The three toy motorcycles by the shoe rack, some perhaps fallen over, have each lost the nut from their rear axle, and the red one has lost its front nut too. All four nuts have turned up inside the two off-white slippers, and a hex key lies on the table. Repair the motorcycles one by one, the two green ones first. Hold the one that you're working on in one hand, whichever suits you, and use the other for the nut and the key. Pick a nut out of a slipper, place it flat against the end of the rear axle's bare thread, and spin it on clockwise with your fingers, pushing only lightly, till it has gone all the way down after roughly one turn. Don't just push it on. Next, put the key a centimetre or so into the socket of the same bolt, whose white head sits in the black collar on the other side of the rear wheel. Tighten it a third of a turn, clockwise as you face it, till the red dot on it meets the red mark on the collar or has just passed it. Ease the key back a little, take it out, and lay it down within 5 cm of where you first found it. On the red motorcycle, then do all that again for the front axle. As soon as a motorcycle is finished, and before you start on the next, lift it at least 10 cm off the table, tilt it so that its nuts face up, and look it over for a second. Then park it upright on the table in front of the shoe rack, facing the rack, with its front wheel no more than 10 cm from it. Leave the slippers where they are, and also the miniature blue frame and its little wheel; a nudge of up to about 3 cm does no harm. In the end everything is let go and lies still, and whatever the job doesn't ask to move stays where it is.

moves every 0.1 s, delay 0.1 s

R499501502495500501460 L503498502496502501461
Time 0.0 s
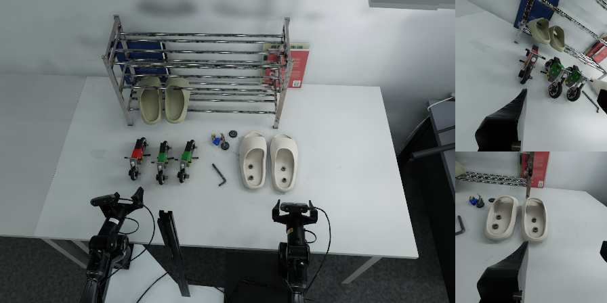C559 R556808380511537592599489492100 L408806388515532593591458500100

R497502503490499503460 L506495503492504502461
R495501507484499504460 L511491508487507504476
R494500511480498505461 L515489513483509506494
R492502515477498505475 L519490519481511507500
R490504518477498505491 L521492522480511508500
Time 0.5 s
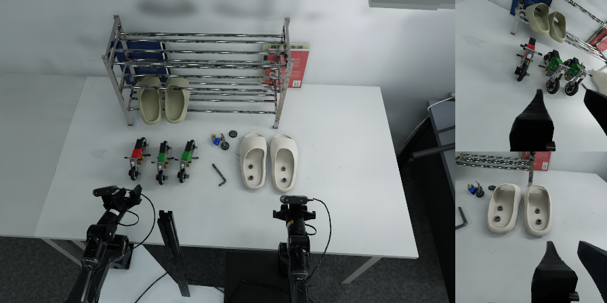C559 R555809382508556583600492495033 L412803391520547586592462499061

R486504521477498505500 L525493527481512509500
R483502523478498504500 L526494530482511509500
R488501517485499502500 L519497522487507506500
R488501517487499502500 L520498522489506506500
R485502519485499502500 L523499525488506506500
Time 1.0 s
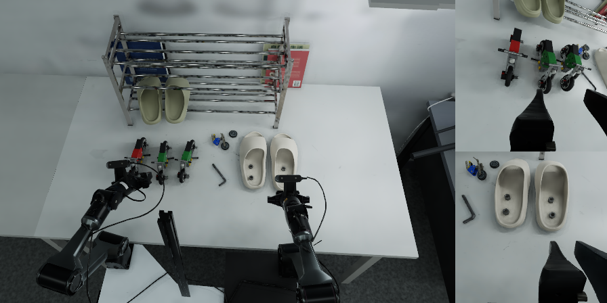C559 R549810390502578563600498500028 L421800402525568569595471494061

R482501521484498502500 L525498528487506507500
R479501522484499502500 L527498529488506508500
R477501522484500502500 L529500529488506509500
R476502523484500502500 L530501529487505509500
R483502516488501501500 L521502519491503507500
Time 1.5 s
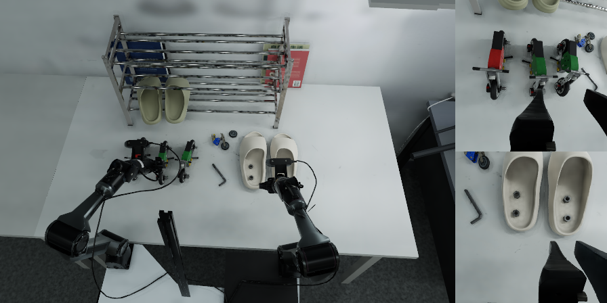C559 R541811399499590544600499503028 L432799414523581554597480490061

R481503516488501501500 L522504518491503507500
R478505519486501501500 L525507520490504508500
R474506523484501501500 L530507524488505509500
R471510524483502501500 L532510523488506510500
R470513522482502501500 L532514520488506511500
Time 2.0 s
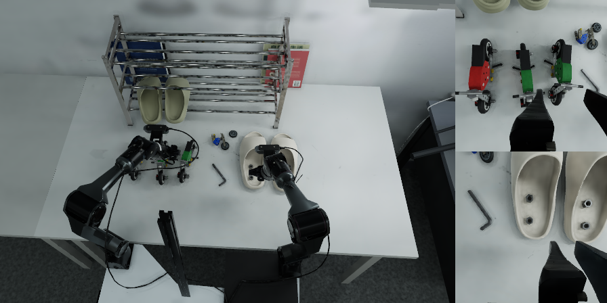C559 R532813408499597526600500502028 L442800425516590541598488487061

R471514520483502500500 L529515516489505510500
R480510511488501500500 L519512509492503507500
R485511507491501500500 L513512505494502505500
R488512506492501500500 L510512504495502504500
R488513506492501500500 L510512504495502504500
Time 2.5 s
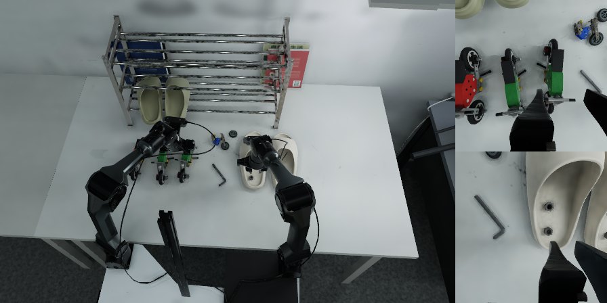C559 R522818416499600509600501500028 L452805431509595529598496482061

R489512504493501500500 L509512503496502504500
R491509502495500500500 L507509502497502503500
R494508501497500500500 L504508501498502502500
R497508500 L502508501
R498509500 L502509501
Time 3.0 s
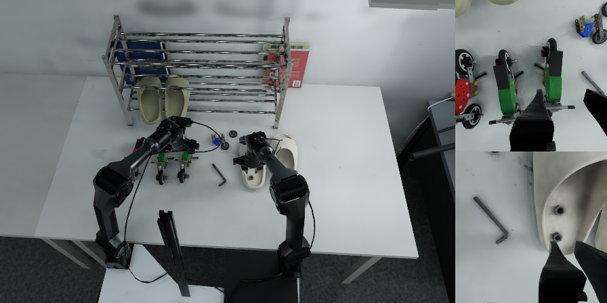C559 R519822417499600502600501500028 L454808433507596525598498481061

R498510500 L502510502
R498511499 L502510502
R498510499 L501509502
R499507499 L501507501
R499504499 L500506501
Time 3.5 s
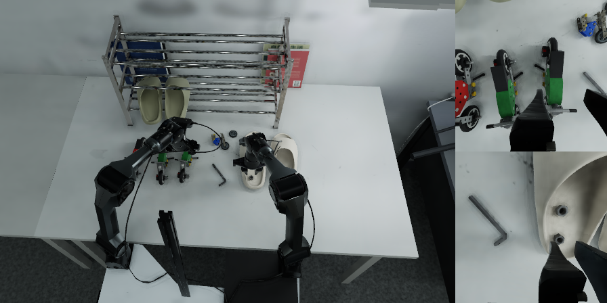C559 R519825417500600501600500500028 L455810433507597525598498481061

R499504499 L500505501
R499503500 L500505501
R499503500 L500505500
R499503499 L500504500
R499502499 L500502500
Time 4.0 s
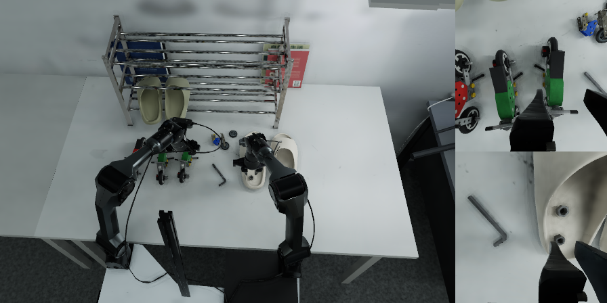C559 R519825417499600501600501500028 L455811433507597525598498480061

hold
hold
hold
R500503498500503499500 L500505501
R501507496500505499500 L501510502500499501500
R502512495500506500500 L501517504
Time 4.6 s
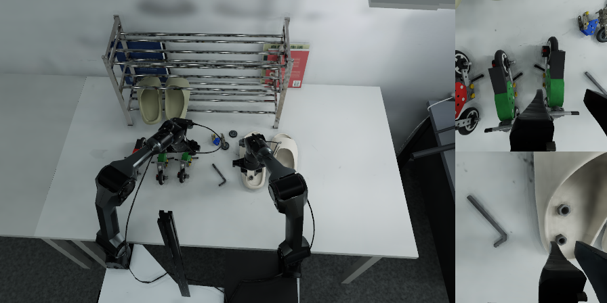C559 R519826416499600500600501498028 L455812433506597524598499480061

R503515496500505500500 L500522505
R502516499500503499500 L501523506
R501516500 L502522506
R501515501 L502520506
R501517500 L501519505
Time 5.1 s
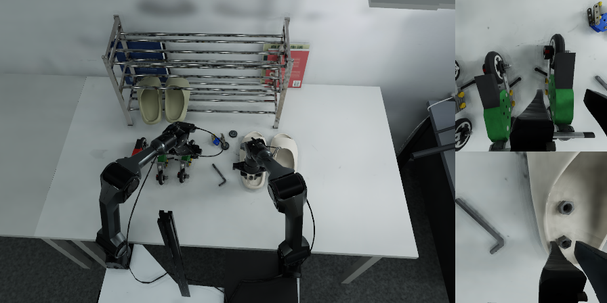C559 R519831415499600501600501492028 L455821435505597524598500479061

R501516499 L500515505
R501515497 L500512504
R501512497 L500506503
R501511496 L500502501
R501510496498500499473 L499500501500498500460
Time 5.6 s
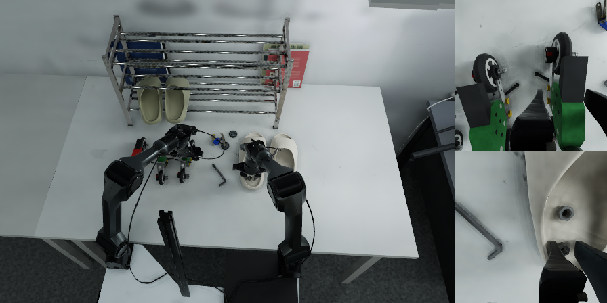C559 R519833416499600502600501492028 L456827436506597524598500478061

R501510496498500499473 L499500500500498500460
R504510495497500499486 L499500500500498500460
R504510495497500499486 L499500500500499500474
R504510495497499499486 L500500500500499500479
R504510495497499498490 L500500500500499500479
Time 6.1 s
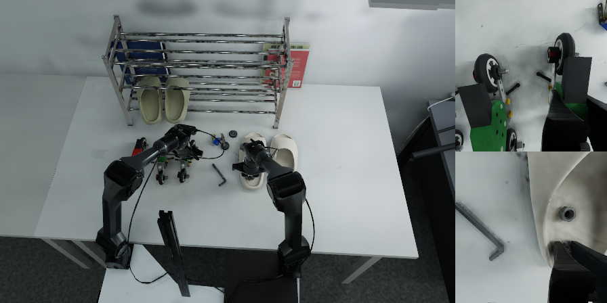C559 R518833416499600503600502492016 L456827437505597524598500479023

R503510495497499498490 L500500500500499500479
R504499495497500499490 L500492500
R504489495497500499490 L500485499
R504479495497500499490 L500478499
R504470496 L501472500
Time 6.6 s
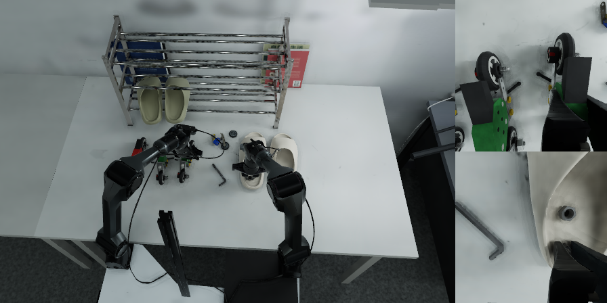C559 R518833416499600501600501492016 L455826436504597523598501480023

R503474499 L501474501
R502482501 L502479502
R502490501 L502485501
R502492501 L502487501
R502492501 L502487501
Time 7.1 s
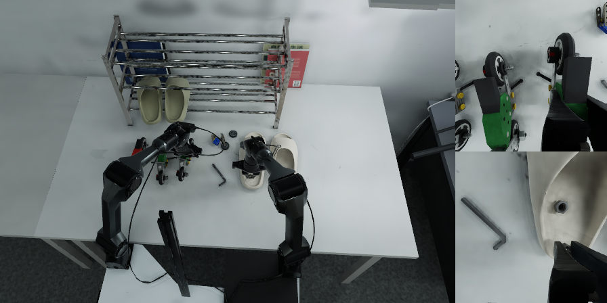C559 R519828415500600500600500492016 L455823436503597523598501481023

R502492501 L502488501
R502493501 L502489502
R502496501 L502493501
R502498501 L501497500
hold
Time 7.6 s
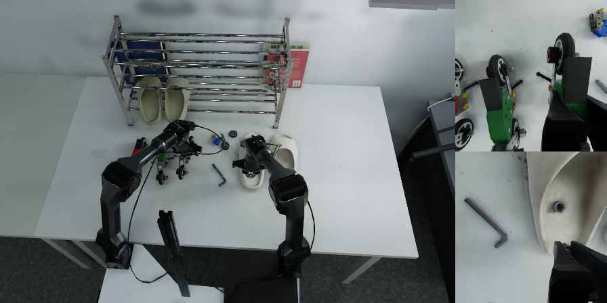C559 R519826415499600500600501492016 L455820437504597525598501481023

hold
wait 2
R499492500501498500490 L500492500
R499485500501497500490 L500483500500500499490
R497478503504490499490 L502468504503503492490
R495476506507484499490 L505458507505506485490
